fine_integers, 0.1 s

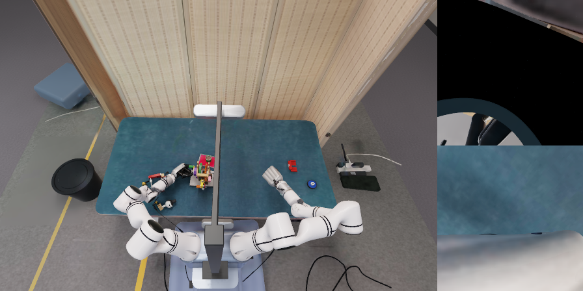R 365 -319 135, 8 -4 -100, 78 62 4, 29, tips -25 95 122, -43 118 146, -35 73 84, -48 74 69, -61 80 56. L 440 121 86, 2 -97 26, 94 -7 -33, 0, tips 21 96 103, 51 106 132, 44 73 82, 57 75 69, 70 80 55. Camera -156 -2 1303, 54 -1 -84, -1 -100 1
36455,-31900,13524,13259,27434,-65,2914,-2475,9495,12204,-4271,11808,14618,-3489,7346,8386,-4757,7439,6909,-6148,8048,5580,43986,12060,8586,8498,12372,-15875,2,2112,9612,10297,5118,10574,13228,4445,7323,8229,5733,7510,6856,6989,8038,5455

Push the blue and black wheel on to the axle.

36757,-34348,13063,14041,27035,-155,3501,-2472,9501,12195,-4270,11785,14613,-3489,7346,8386,-4756,7439,6909,-6148,8048,5580,43983,12065,8572,8498,12386,-15868,0,2125,9606,10330,5105,10496,13190,4445,7323,8228,5732,7510,6855,6988,8038,5454
